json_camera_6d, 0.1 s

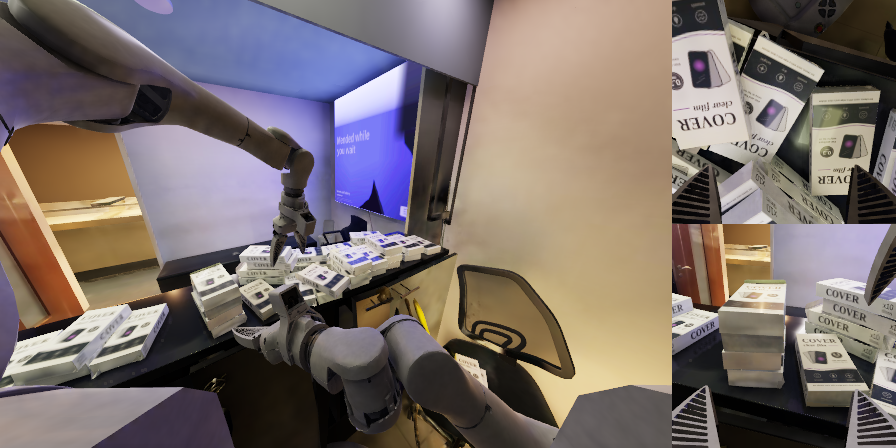R -188 235 473, -67 16 73, 69 -23 69, 113. L -168 115 664, -19 85 49, -70 24 -68, 108. Base. Camera 481, -1 -95 -31
{"right": {"position": [-0.188, 0.235, 0.473], "rotation": [-0.281, -0.959, -0.044, 0.689, -0.233, 0.686], "gripper": 0.113}, "left": {"position": [-0.168, 0.115, 0.664], "rotation": [0.692, 0.473, -0.546, -0.697, 0.238, -0.676], "gripper": 0.108}, "base": [0.000, 0.000, 0.000]}

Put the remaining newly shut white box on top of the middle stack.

{"right": {"position": [-0.188, 0.235, 0.473], "rotation": [-0.282, -0.958, -0.042, 0.689, -0.233, 0.686], "gripper": 0.114}, "left": {"position": [-0.131, 0.120, 0.681], "rotation": [0.712, 0.483, -0.509, -0.668, 0.242, -0.704], "gripper": 0.109}, "base": [0.000, 0.000, 0.000]}
